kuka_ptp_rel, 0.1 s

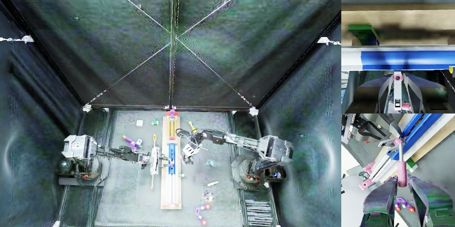R joints -24 -4 27 41 53 3, 44 -79 171, -37 45 -81, 56 -59 -58, 12. L joints 6 7 45 12 -22 172, 33 1 96, 1 -85 -52, 100 0 1, 16. Camera -208 17 1216, 45 -1 -89, 2 -100 2

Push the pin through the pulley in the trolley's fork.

R: PTP_REL {A1 0.93, A2 0.25, A3 -0.17, A4 -2.16, A5 -0.35, A6 -1.40}
R: GRIP(0.0)
L: GRIP(0.0)
